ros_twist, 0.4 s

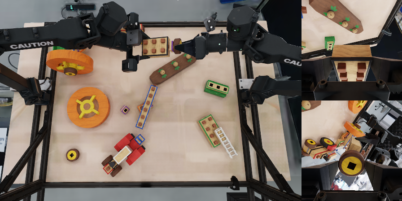R 126 -123 250, 10 93 -34, -57 34 75, 51. L 138 -9 218, 12 -77 -62, 97 -3 22, 63. Camera -172 -22 805, 20 0 -98, -1 -100 0

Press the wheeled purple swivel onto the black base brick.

right_twist: {linear: {x: 0.002, y: 0.010, z: -0.004}, angular: {x: 0.00, y: 0.00, z: 0.00}}
right_gripper: {position: 0.011}
left_twist: {linear: {x: 0.000, y: -0.001, z: 0.002}, angular: {x: -0.03, y: 0.00, z: 0.00}}
left_gripper: {position: 0.023}
